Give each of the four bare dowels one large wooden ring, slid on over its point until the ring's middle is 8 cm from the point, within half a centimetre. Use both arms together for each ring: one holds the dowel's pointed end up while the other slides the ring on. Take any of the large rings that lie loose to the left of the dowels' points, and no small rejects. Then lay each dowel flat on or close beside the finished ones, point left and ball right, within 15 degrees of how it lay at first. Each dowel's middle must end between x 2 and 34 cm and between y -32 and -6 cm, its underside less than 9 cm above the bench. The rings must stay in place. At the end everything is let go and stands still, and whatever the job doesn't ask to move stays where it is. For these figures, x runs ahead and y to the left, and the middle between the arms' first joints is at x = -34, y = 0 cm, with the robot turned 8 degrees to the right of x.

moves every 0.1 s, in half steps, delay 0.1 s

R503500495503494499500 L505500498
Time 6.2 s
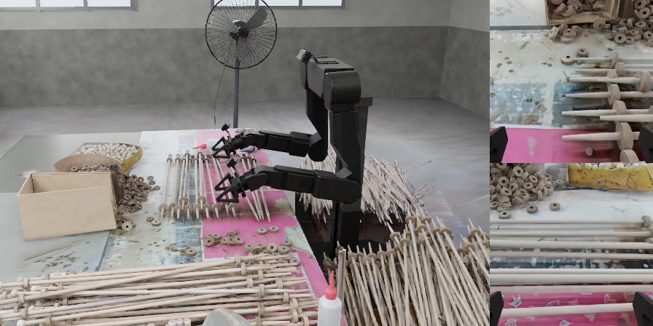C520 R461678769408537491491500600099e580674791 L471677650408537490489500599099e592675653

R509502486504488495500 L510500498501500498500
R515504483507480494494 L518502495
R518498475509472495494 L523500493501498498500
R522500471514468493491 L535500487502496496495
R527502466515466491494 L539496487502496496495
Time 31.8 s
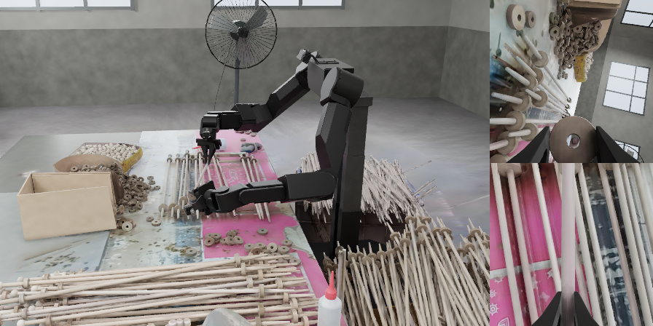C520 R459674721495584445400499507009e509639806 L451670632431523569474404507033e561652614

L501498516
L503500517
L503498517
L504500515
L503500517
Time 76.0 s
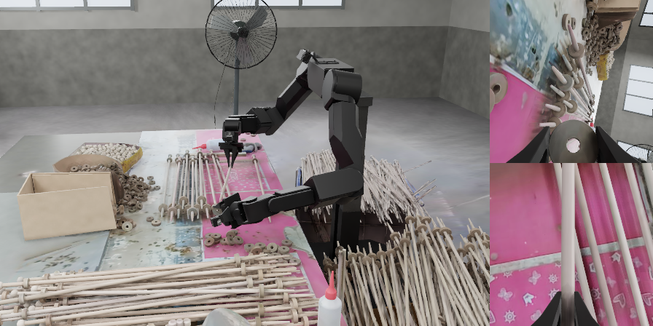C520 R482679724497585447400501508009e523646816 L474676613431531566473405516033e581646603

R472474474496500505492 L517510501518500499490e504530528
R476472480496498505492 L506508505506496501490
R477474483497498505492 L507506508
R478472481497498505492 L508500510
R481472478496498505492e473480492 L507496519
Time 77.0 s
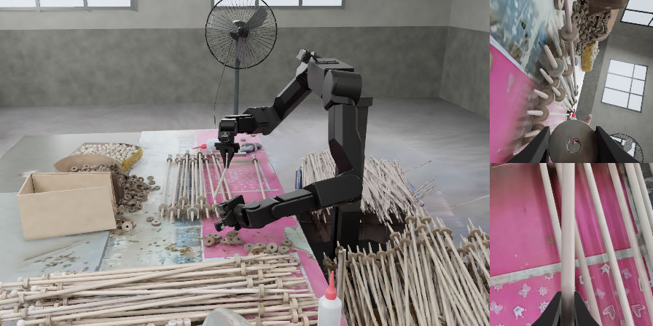C520 R478678721497584445400502509009e519645813 L476677619432522570474404505033e582654611

R484474488497498505492 L504494502
R483474490497498505492 L504494500
R488480492 L504494502
R494492493 L504496502
R498496495
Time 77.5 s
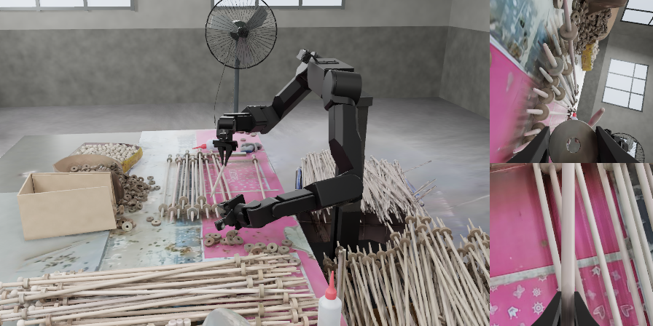C520 R476676720495583445400500509009e517644813 L476677620432522570474404506033e583654611

R498496495
R500496496
hold
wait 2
L476488504
L456480509
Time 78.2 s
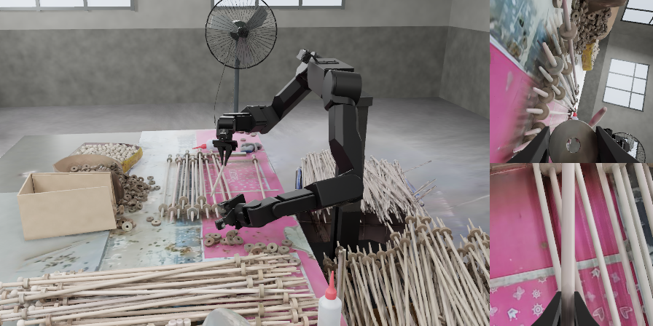C520 R476675720495583445400500508009e517643813 L477677620432523570474404506033e583654611

L451472510
L457478513
L468494512
L469496510
L476498504
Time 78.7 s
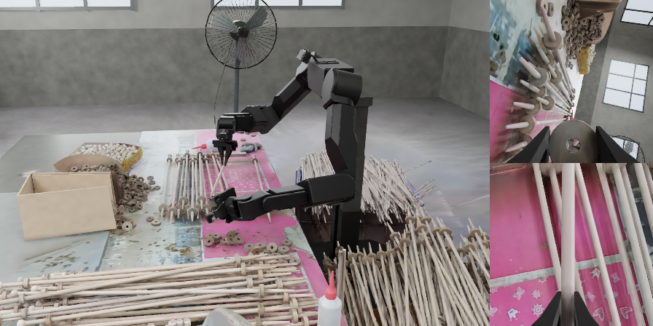C520 R476675720495583445400500508009e517643813 L468671622432522569475403507033e577653611

L487504509
L495508515
L497508521
L498504523
L501506527
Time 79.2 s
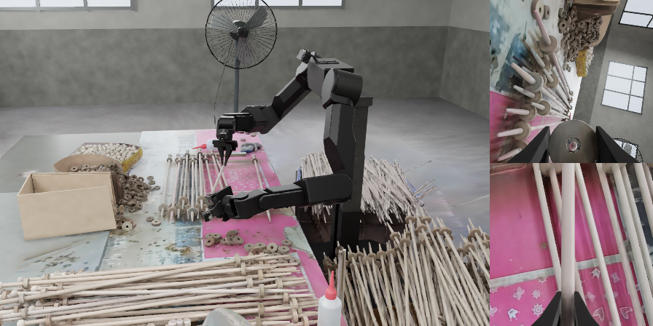C520 R476675720495583445400500508009e517643813 L466671623431522569475403506033e575654611

L503506528
L503508523
L500506513
L500504509
L500504509
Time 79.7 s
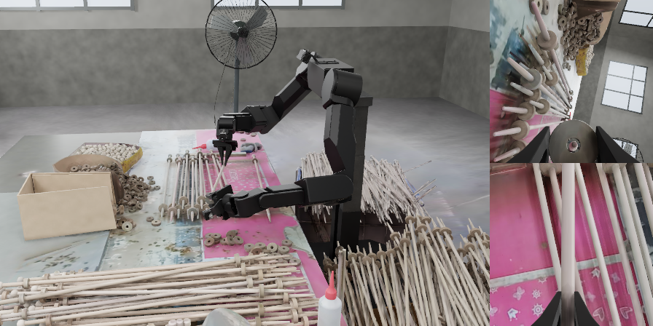C520 R476675720495583445400500508009e517643813 L466671625431522569475403506033e575654612

L500504509
L500504509
L499504506
L500502504
hold
hold
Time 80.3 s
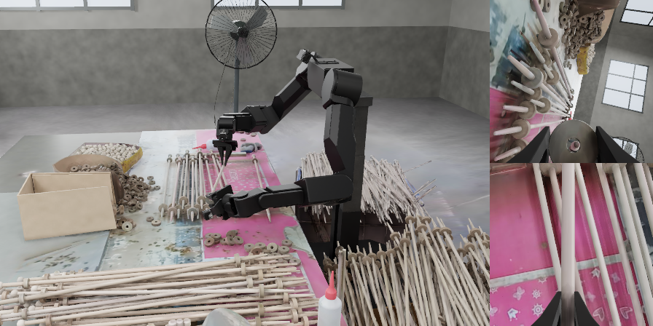C520 R476675720495583445400500508009e517643813 L466672626432522569475403506033e575654612

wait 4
L499500506
L499500511
L500500513
L502500514
L502500514
L503500512
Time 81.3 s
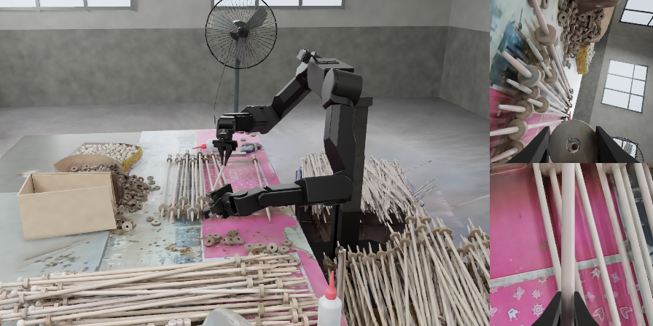C520 R476675720495583445400500508009e517643813 L466671629431522569475403506033e575655613

L503502512
L502502514
L502504514
L504502515
L505502513
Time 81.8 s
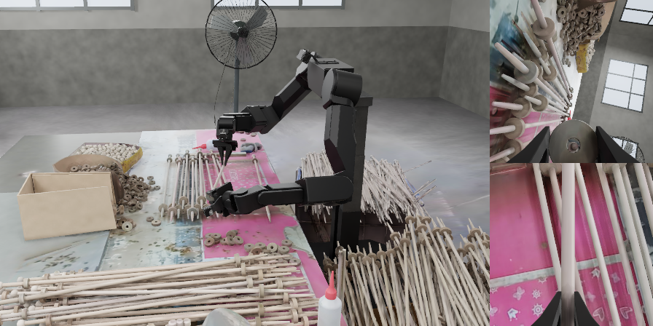C520 R476675720495583445400500508009e517643813 L466671632432522569475403506033e576656614

L503502512
L502502514
L502502514
L502502514
L502502514
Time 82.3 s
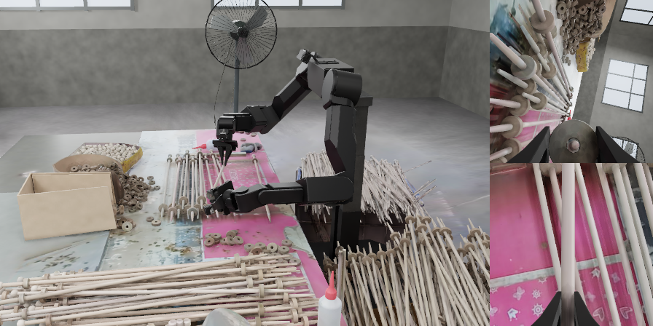C520 R476675720495583445400500508009e517643813 L467671635431522569475403506033e577657616

L502502514
L503502512
L503502512
L502502514
L502502514
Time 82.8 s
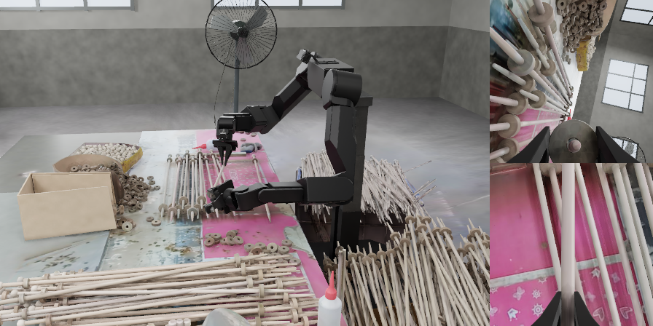C520 R476675720495583445400500508009e517643813 L467672639431522569475403506033e577658617

L502502514
L502502514
L503502512
L502502514
L502504514
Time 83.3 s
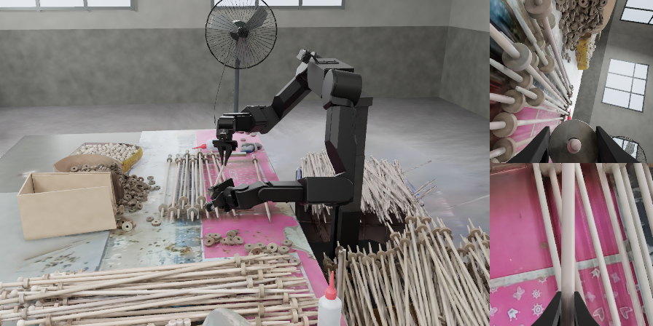C520 R476675720495583445400500508009e517643813 L467672642431522569475403506034e577659618

L503502512
L504502515
L504502515
L503502517
L503504517
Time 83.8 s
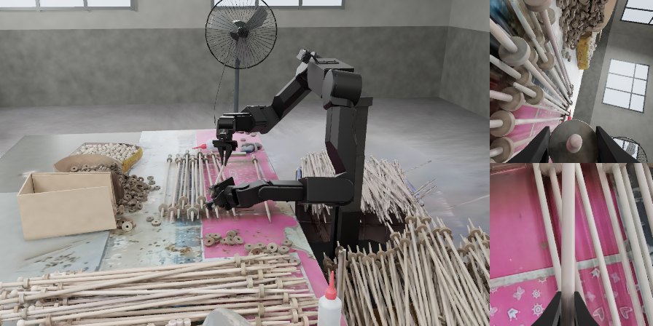C520 R476675720495583445400500508009e517643813 L467672645431522569475403506034e578660619

L503502512
L503502512
L502502514
L502502514
L503502512
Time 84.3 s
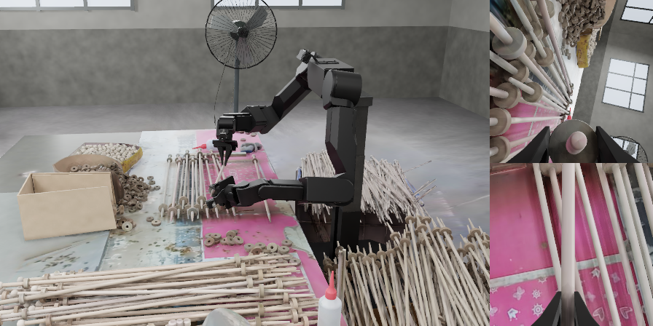C520 R476675720495583445400500508009e517643813 L468672648431522569475403506034e578661621

L503504512
L502504514
L502502510
L503502503
hold
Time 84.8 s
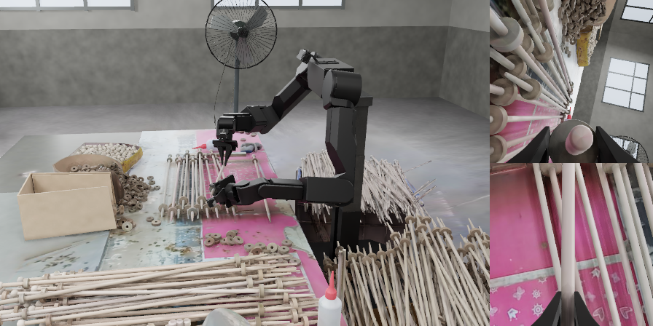C520 R476675720495583445400500508009e517643813 L468672651432522570475403506034e578662622

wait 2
L501502498498500499538
L501502498498500499538
L501500498498500499533
L501500498498500499512
hold
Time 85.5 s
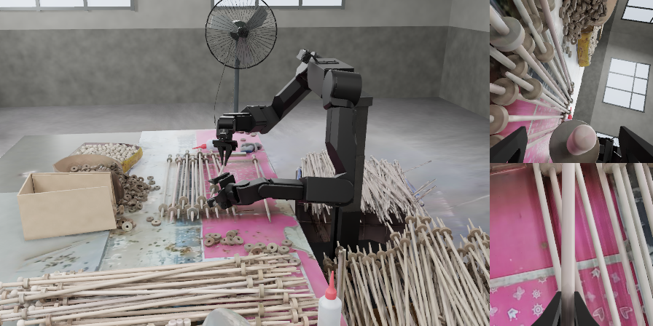C520 R476675720495583445400500508009e517643813 L468672651432522570474404506069e579662622

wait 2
L517496497
L535490496
L551486490
L555476481
R497502501 L543478474488498503500
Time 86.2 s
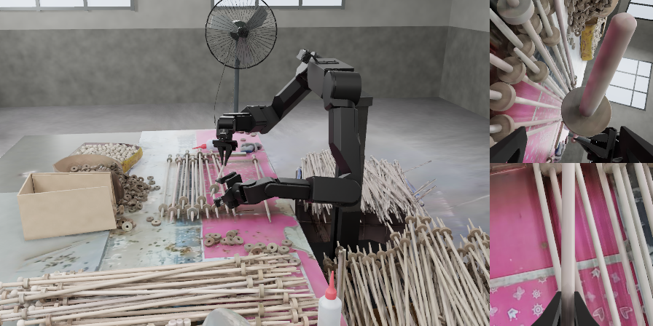C520 R476675720495583445400500508009e517643813 L476673653433524570473404506069e585662621

R493506501500496500492 L530484474477496503500
R488512503502492501492 L529488467468496503495
R480516504503492499492 L537486468463496503495
R473522505503490499492 L542490466461496499493
R471528506503488499492 L542486471462498502500
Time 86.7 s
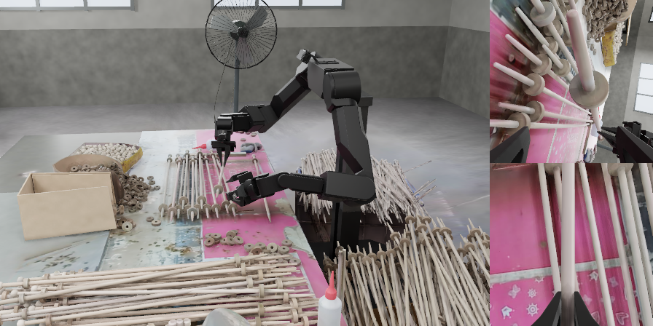C520 R475676719499583444400499500009e514642812 L485673647431540560471408528064e595657616

R465538510505488498492 L538484471461498504495e539470474
R462544511505486498492 L539488472462496500500
R467550509505490498492 L536484475466496502494
R474550508505498498492 L533484476468498503500
R488542508503498497492 L524486480477500503500
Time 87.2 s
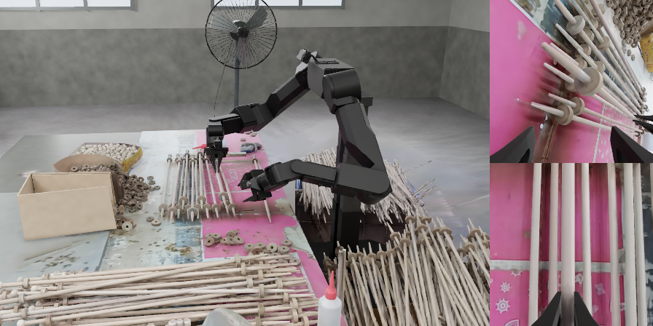C520 R468684720506583445401498486009e509639807 L495672641429558541469423555055e604650610

R495534506 L520490485479500502500
R493528506 L517492482479498502500
R496524505 L517492488485500500500
R498522504 L514494489485500500500
R502520505 L509492491488500501500
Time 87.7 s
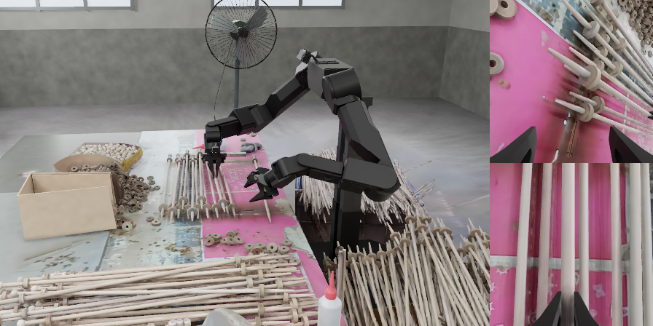C520 R467690720507583445401499485009e508639804 L500671637428563530468433567054e608645607

R503522503 L511496494489500499495
R505526504 L511498490487500499495
R506528505 L513496491487500499500
R507522503 L508496493491500500500
R510520502 L504496500
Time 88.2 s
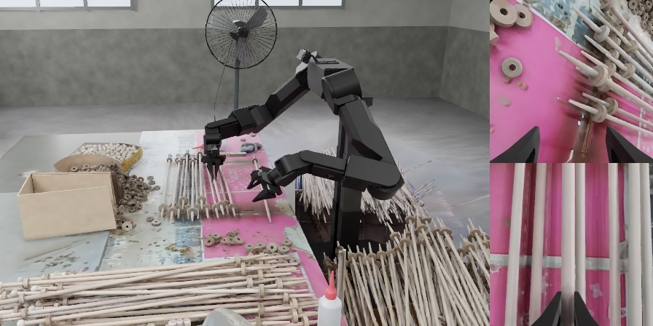C520 R466692720506583445401498485009e508640803 L503671635428566522467440573049e610642605

R510518502
R510518502 L499498497
R510518502 L499496497
R512518503 L499496497
R509512504 L499498497
R507512503
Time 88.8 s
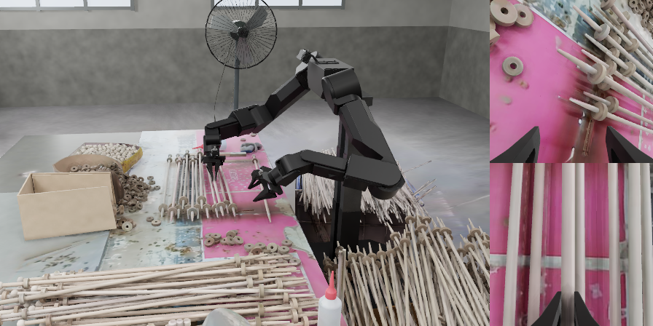C520 R465693720506584446401498485009e508640803 L503671635429566522467440573049e610642605

R507512503
R507510503
R508508502
R508506502
R504504500
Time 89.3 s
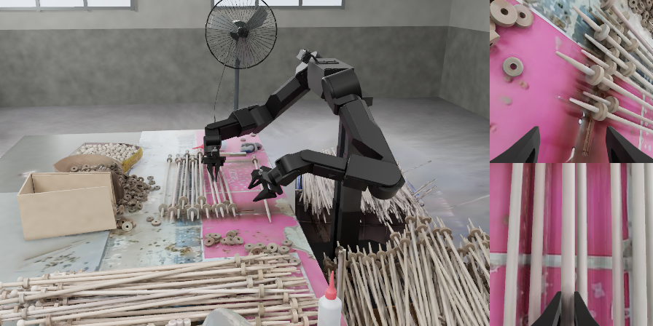C520 R466694720507584446401499486009e508640803 L503671635429566522467440573049e610642604

hold
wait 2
R499504502
R500508504
R499510506
R499512506
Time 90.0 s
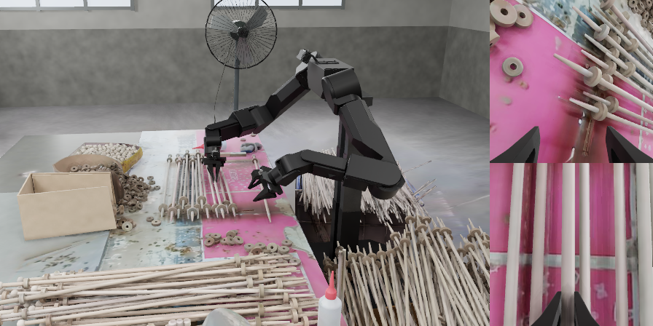C520 R466695721507584446401499485009e508640803 L503671635429566522467440573049e610642604

R499510506502502501514
R500506504500502500510
R501502503500500500507
hold
R498500504
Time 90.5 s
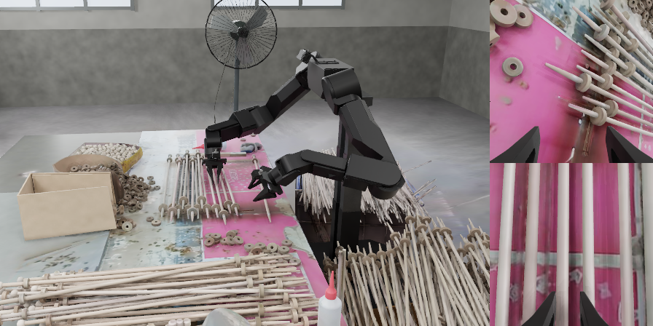C520 R467696721507584446401499485018e509641803 L503671635429566522467440573049e610642604

R498500504
R499486497 L506502492496500500500
R501472489 L513504486491498500500
R506446472 L530514474484498497500
R508428464 L538514471481498498500
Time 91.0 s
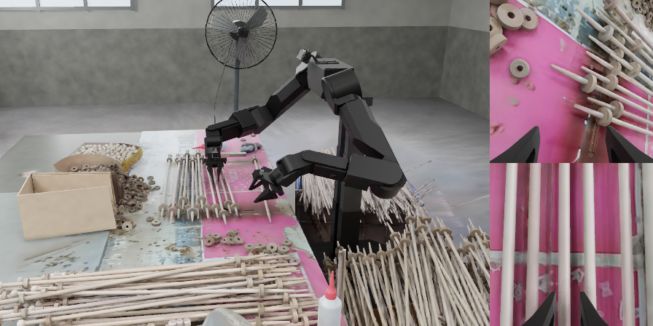C520 R467694721508584447401501487018e509641803 L505672633428567519467444576049e612640604

R502442472497496505500 L527506479487498499500
R523456484497498505500 L528504482487500500500
R546462495 L532504473479500503500
R561468497497496505500 L541512473481498498500
R572492511500500500500 L537508477484498497500
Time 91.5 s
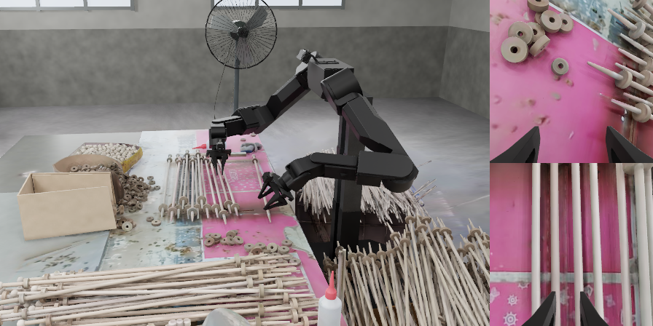C520 R473684716506585447401499488018e510641806 L513676625429570506465458583049e619634602

R576492511 L532502473481498502500
R578492512499498502500 L535506472482500501500
R577492514501500503506 L540512470481498498500
R577490514501500503506 L536510464478498499500
R576490513 L537514467481498498500
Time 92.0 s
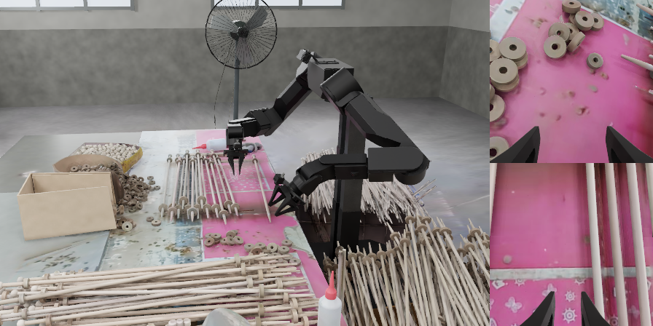C520 R491685719505586449400500490021e521647813 L521678618429570492464473589049e626627602

R573492514499500502500 L538516465479496497500e530486512
R574492517501502503500 L541520459479494497500e531488514
R574492517 L540522461483492499500
R547490508 L533522476491494496500
R527502513499500502500 L524528482493494497500
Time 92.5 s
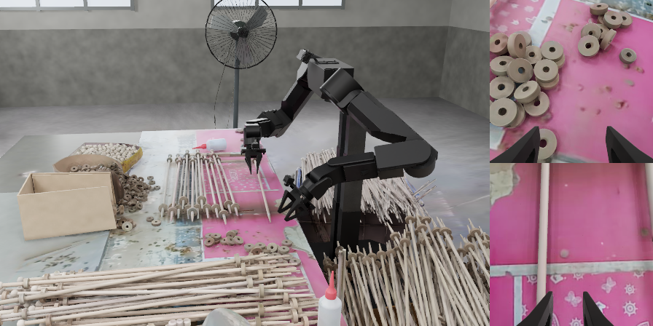C520 R508685722504586450400500492022e532650820 L529680611429567480463489592049e631622603

R520514518 L516530481489494499500
R531520523 L521538483491492496500
R525516518502502501500 L520538490494494495500
R513504510 L511524494
R507504508 L506522496
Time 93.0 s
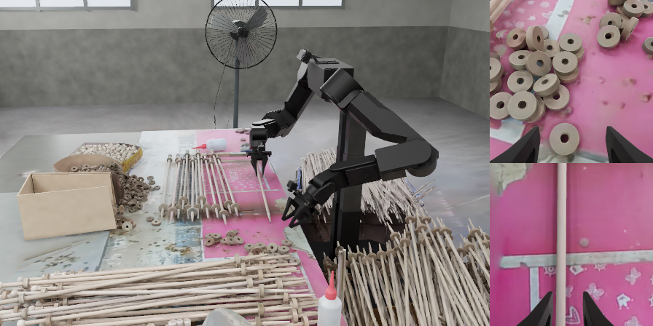C520 R514690726503587451400499493022e537651823 L532685607430566472462498593049e632623603

R500506509 L502520496499496502500
R498512514 L501522498497496501500
R498514514 L502524501
R495518515 L499522502500496500500
R496520518 L501522498
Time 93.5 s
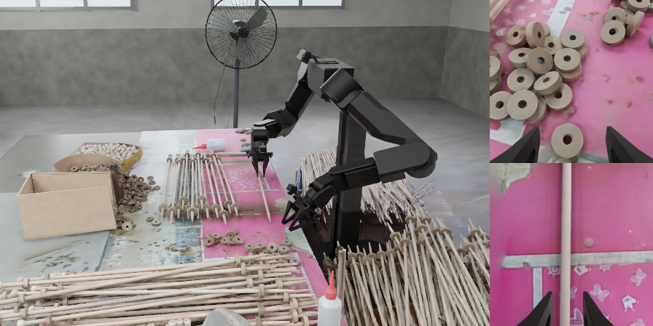C520 R514691726502586449400498492022e539651824 L531687606430565471462501593049e632624604

R495516515 L502518501
R496510514 L504514500
R496506509 L502510501
R496504509 L502510501
R496504509 L502510501
R496504509 L502510501
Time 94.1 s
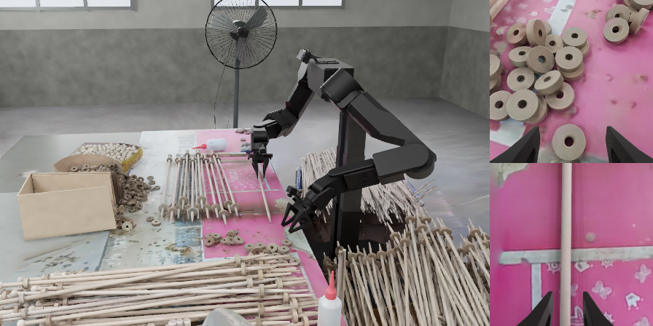C520 R514693727503586450400499492022e539651824 L531689606430564470462501592049e631626604

R497504507 L502506501
R498504504
hold
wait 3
R501504503 L501508498
R502508505 L499512497
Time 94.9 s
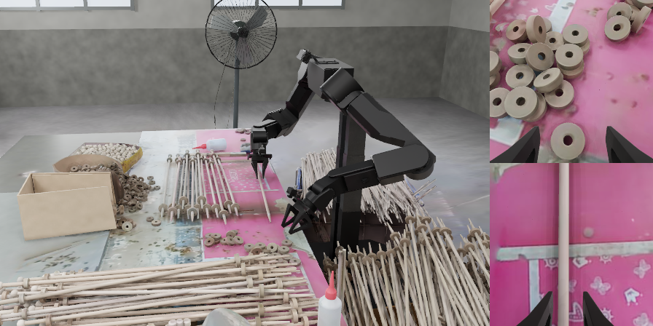C520 R514693728502587450400499493022e540651825 L531690606430565469460500592049e631627605

R502508505 L500512496
R502508505 L500512496
R503508503 L500514496
R505508504 L500514496
R504510506 L500514496
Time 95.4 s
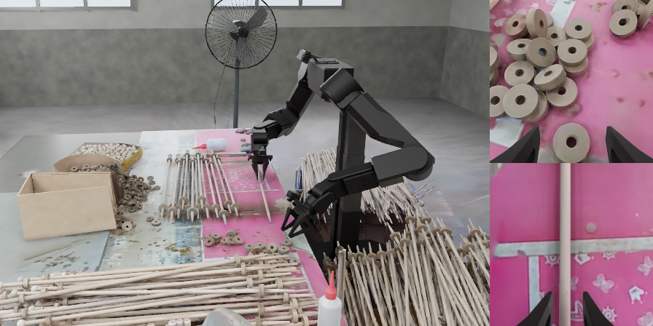C520 R514695729502587450400499493022e541651826 L531693605430565469460501592049e631628606

R502510505 L498514495
R502510505 L500514496
R502508505 L502514496
R500510504 L501516498
R499510506 L501516498
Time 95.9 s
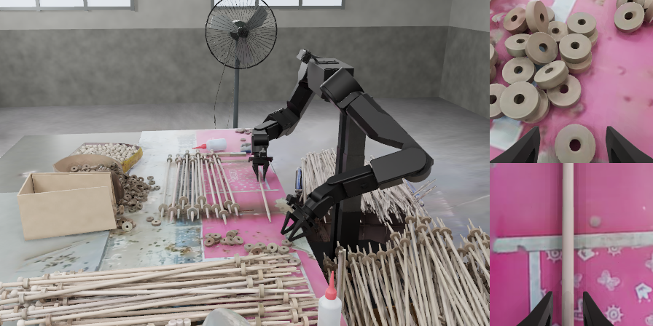C520 R515697730502587450400498493022e542651826 L531696604430564469460501592049e630630606

R499510506 L501516498
R499510506 L501516498
R500510504 L501514498
R500510504 L500514500
R500510504 L500514500
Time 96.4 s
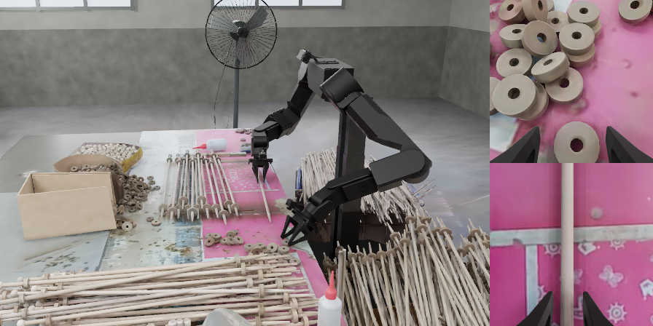C520 R515700732502587450400498493022e542651827 L531699604430565469460501592049e629631607

R500508504 L500514500
R501504503 L501508498
hold
hold
hold
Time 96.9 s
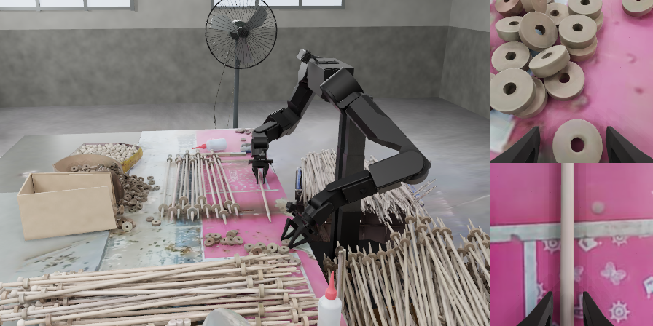C520 R515701732502587450400499493022e543650827 L531702603430565469460501592049e629632607

R500500500500500500478 L500498500498500499460
R500500500500500500478 L500498500498500499460
R500500500500500500491 L499498502500500500466
R500500500500500500492 L499498502500500500468
R500500500500500500492 L499498502500500500468
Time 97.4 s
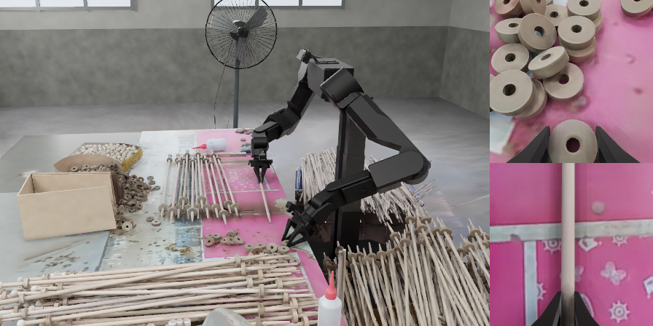C520 R515701732502587450400499493009e543650827 L531701603430564469460501592033e629632607

R500500500500500500492 L499498502500500500468
R500494500 L499482502506500501490
R500490500 L499466502511500501490
R501480498 L490442502520504500490
R501470498 L481424502528506502490
R497458497 L456422495525508507490
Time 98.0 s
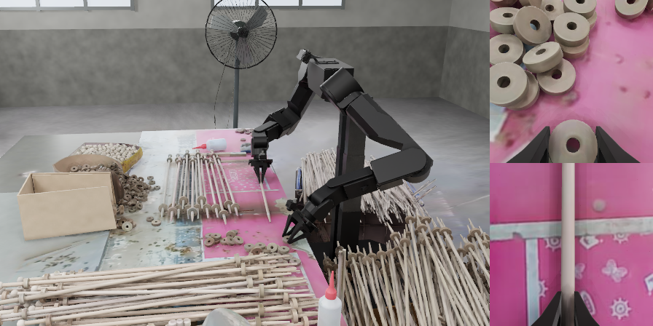C520 R515700733503587451400500494009e543650827 L531697606432570478459488590033e630630606

R495448491 L444440503528508506490
R484438488493500506492 L441456504531506505490
R474432486493500506492 L429454496530506507490
R454434485495502506492 L436464486527504504490
R436432481495502511492 L438468482528502502490
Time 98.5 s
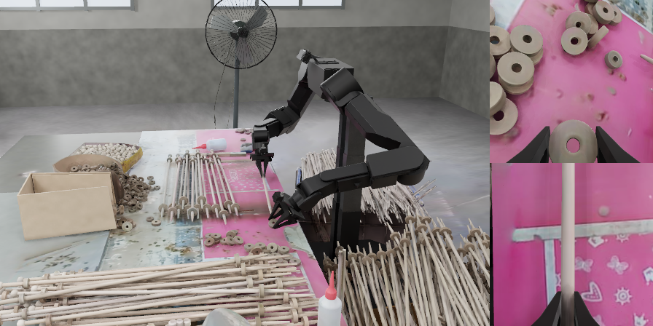C520 R517693734506587451400504495009e542649829 L518686611429570507465457583033e625628601

R430436479494504513492 L440472486530502503490e459522492
R432442475493504510492 L439474485529502504490e456526495
R433448473492504507492 L442478487532500502490
R424454474494504508492 L445486490533500500490
R422460477497506507492 L447494495533500500490
